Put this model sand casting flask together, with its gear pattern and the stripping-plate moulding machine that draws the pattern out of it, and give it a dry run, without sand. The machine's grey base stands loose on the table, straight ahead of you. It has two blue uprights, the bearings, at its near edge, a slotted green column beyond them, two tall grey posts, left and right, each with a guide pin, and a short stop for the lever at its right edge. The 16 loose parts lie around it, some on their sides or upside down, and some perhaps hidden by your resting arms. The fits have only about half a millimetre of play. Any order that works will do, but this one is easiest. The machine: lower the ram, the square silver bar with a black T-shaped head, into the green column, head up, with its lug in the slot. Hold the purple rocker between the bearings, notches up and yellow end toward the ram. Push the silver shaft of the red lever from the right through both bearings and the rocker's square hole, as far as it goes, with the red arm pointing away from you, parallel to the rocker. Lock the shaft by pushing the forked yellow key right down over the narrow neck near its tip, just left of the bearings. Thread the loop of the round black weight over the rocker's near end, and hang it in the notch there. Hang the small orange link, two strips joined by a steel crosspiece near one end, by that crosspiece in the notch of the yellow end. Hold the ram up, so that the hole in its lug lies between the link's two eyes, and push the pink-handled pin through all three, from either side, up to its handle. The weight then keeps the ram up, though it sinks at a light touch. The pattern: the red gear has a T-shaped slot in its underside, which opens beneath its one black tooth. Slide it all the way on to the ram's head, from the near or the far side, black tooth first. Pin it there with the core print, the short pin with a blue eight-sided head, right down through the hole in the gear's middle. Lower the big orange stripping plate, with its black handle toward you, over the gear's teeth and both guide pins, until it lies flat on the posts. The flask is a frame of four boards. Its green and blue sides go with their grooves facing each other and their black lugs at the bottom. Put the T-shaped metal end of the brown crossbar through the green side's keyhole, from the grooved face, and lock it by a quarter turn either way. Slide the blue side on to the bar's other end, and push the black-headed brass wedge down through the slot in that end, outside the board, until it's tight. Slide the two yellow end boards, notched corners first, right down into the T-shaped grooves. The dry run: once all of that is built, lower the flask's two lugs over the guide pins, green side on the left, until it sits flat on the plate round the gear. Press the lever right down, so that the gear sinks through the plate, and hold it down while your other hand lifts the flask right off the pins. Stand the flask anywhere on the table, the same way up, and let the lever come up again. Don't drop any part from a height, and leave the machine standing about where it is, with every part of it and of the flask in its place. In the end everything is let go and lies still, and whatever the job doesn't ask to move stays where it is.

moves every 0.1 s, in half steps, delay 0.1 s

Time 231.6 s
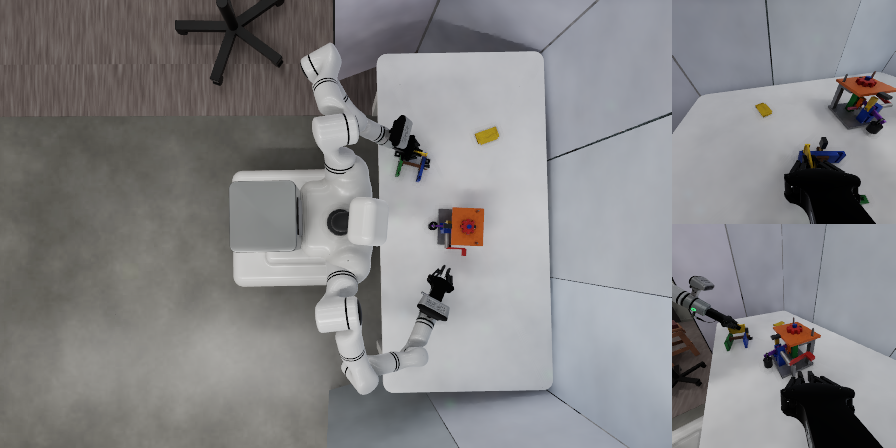C588 R598978227541547578588500453012e521907158 L578986322572566480475499403004e493898371

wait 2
L500504500
L502508500502500498497
L502510500
L500512500
L500506498
L500506498
